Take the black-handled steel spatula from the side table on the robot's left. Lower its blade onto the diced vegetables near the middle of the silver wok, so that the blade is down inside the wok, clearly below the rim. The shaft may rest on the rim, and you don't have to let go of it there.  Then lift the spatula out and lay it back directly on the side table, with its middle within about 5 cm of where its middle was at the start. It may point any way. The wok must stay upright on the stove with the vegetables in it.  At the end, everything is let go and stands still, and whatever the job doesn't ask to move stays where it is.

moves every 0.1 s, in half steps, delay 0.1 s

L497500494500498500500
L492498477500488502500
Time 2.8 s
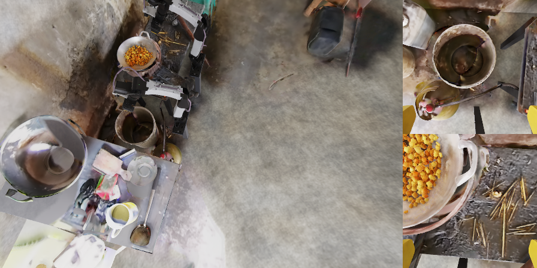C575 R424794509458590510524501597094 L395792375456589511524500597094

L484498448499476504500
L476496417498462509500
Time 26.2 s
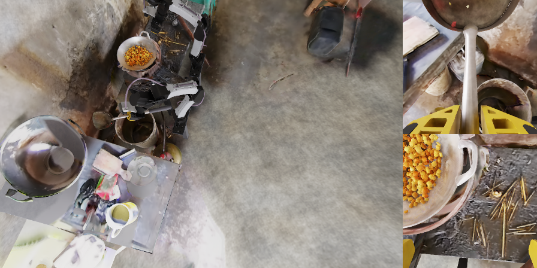C575 R424794509458590510524501597094 L401775342424559472466501594016

L546468440492468514490
L543470447492470514490
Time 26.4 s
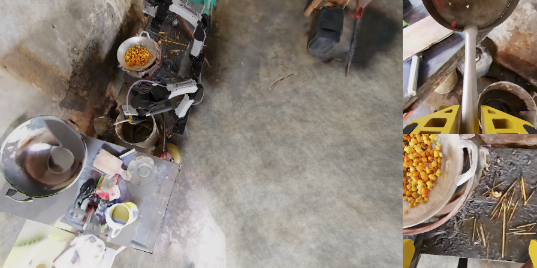C575 R424794509458590510524501597094 L404775336427558465458501591016

L545470447492470514490
L550472440492466512490
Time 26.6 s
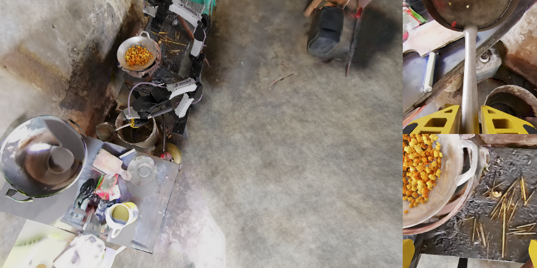C575 R424794509458590510524501597094 L406775331429558459450501587016

L546472444492468512490
L546474444492470510490
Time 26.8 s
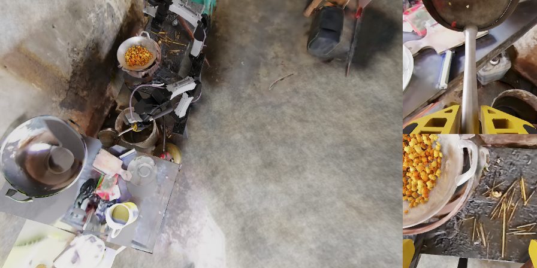C575 R424794509458590510524501597094 L410774325433557452442501582016

L549476438494466509490
L548476442493468507490
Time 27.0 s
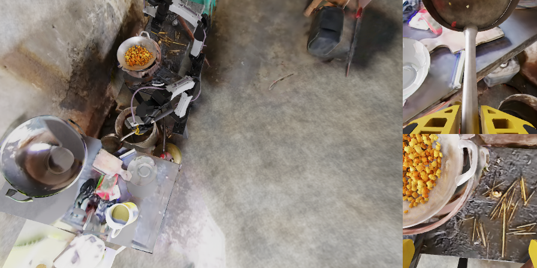C575 R424794509458590510524501597094 L414775319438558446435501576016

L548474444491470508490
L554470441489468508490
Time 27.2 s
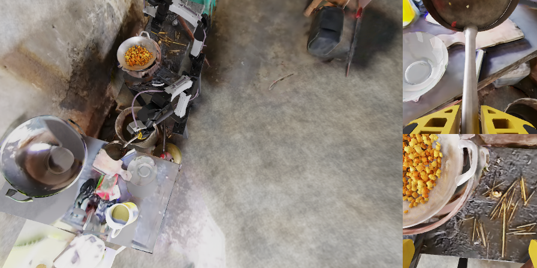C575 R424794509458590510524501597094 L417776314444559442429501570016

L556466440489466508490
L556468440489468508490
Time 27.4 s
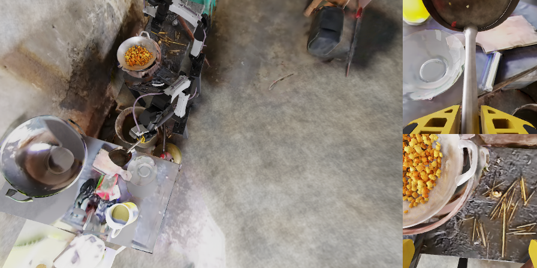C575 R424794509458590510524501597094 L421777308449559437423501564016

L555464437489468508490
L556458440487470509490
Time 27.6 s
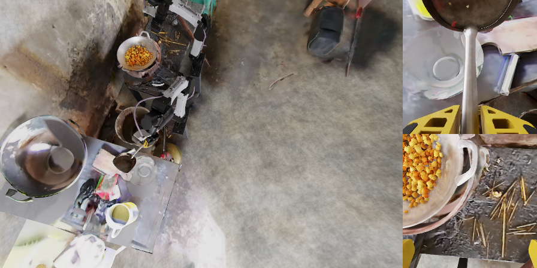C575 R424794509458590510524501597094 L425778302455560434418501557016

L553456439485472509490
L551450437483472507490
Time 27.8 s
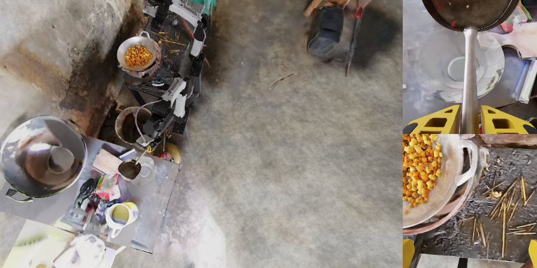C575 R424794509458590510524501597094 L429780296461561432414501550016

L550448440483474507490
L547448438485474507490
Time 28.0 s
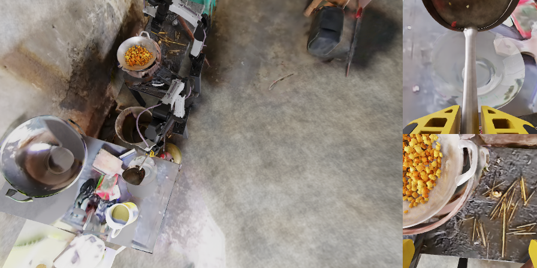C575 R424794509458590510524501597094 L432780290465561429411501545016

L548448434485476507490
L545448434485476505490
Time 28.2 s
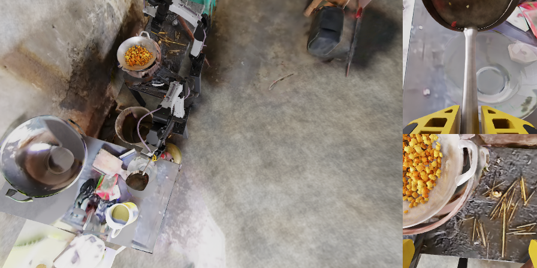C575 R424794509458590510524501597094 L436780284469562428408501540016

L542450433485478505490
L537452430485480505490
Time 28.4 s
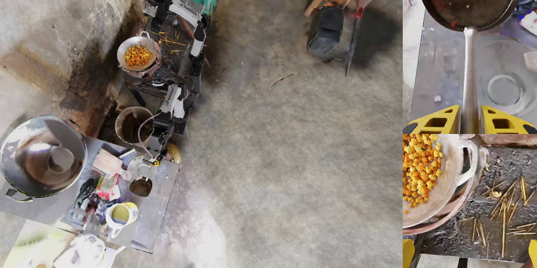C575 R424794509458590510524501597094 L438781278473563427406501535016

L537450430485482505490
L534454430485484505490
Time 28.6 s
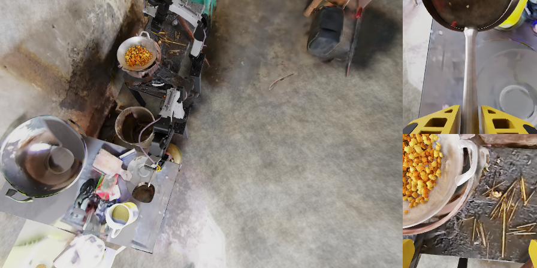C575 R424794509458590510524501597094 L441782271477564426405501531016

L529454427485484505490
L525452430485486505490
